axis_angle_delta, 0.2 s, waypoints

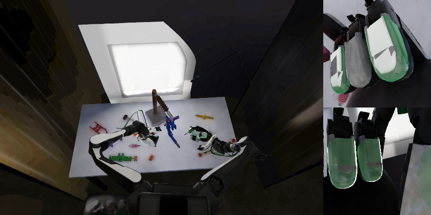R 378 -140 194, 27 55 79, -74 -41 54, 17, tips 45 98 72, 49 55 76, 24 79 11, 36 79 -5, 51 78 -21. L 413 124 84, 75 -5 -65, -64 -29 -71, 13, tips 21 -95 66, 22 -53 68, 16 -78 7, 32 -76 -5, 50 -74 -17. Camera -192 45 1306, 56 2 -83, 3 -100 0

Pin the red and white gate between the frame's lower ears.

right rotation: -0.50 -0.86 -0.03 0.1; gripper: 0.0; thumb: 0.0 0.1 0.0; index: 0.0 0.0 0.0
left position: -0.9 -1.8 1.0; rotation: 0.07 -0.61 -0.79 10.2; gripper: 0.0; thumb: 0.0 -0.1 0.0; index: 0.0 0.0 0.0
